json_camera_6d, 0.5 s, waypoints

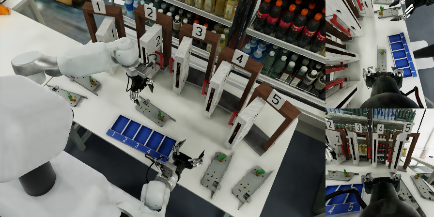R 134 154 1151, 54 -50 67, 83 43 -35, 90. L -79 -45 1268, 19 58 79, -63 69 -35, 90. Camera 1179, 0 -51 -86
{"right": {"position": [0.134, 0.154, 1.151], "rotation": [0.117, -0.750, -0.651, 0.831, 0.433, -0.349], "gripper": 0.090}, "left": {"position": [-0.079, -0.045, 1.268], "rotation": [0.753, 0.431, -0.497, -0.630, 0.692, -0.354], "gripper": 0.090}}

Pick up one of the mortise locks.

{"right": {"position": [0.134, 0.154, 1.151], "rotation": [0.117, -0.750, -0.651, 0.831, 0.433, -0.349], "gripper": 0.090}, "left": {"position": [-0.059, 0.013, 1.344], "rotation": [0.761, 0.421, -0.494, -0.619, 0.699, -0.357], "gripper": 0.090}}
